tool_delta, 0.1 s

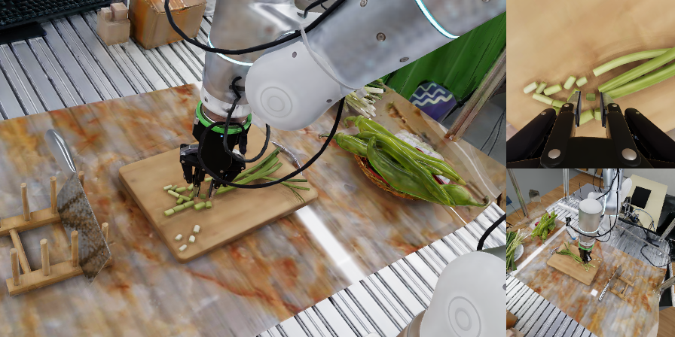R 90 754 661, 1 100 0, 100 -1 7, 20. Camera 793, 17 70 69, 97 -24 0

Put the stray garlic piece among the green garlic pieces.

R502499499501501500504
